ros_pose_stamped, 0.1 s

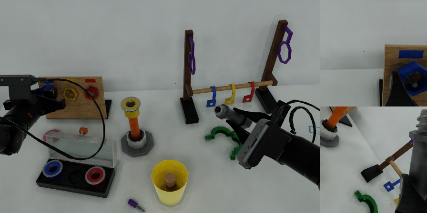R 388 -114 152, 81 56 -15, 49 -52 70, 22. L 545 349 103, 94 -2 -33, -3 -100 -1, 34. Camera 10 33 579, 70 2 -71, -1 -100 -4
right_pose: {position: {x: 0.3875, y: -0.1143, z: 0.1522}, orientation: {x: 0.582, y: 0.488, z: 0.648, w: 0.058}}
right_gripper: {position: 0.0217}
left_pose: {position: {x: 0.5448, y: 0.3494, z: 0.1034}, orientation: {x: 0.814, y: -0.012, z: 0.580, w: 0.005}}
left_gripper: {position: 0.0336}

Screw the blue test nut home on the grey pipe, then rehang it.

right_pose: {position: {x: 0.3876, y: -0.1143, z: 0.1523}, orientation: {x: 0.582, y: 0.488, z: 0.648, w: 0.058}}
right_gripper: {position: 0.0000}
left_pose: {position: {x: 0.5460, y: 0.3482, z: 0.0987}, orientation: {x: 0.819, y: -0.012, z: 0.574, w: 0.002}}
left_gripper: {position: 0.0000}
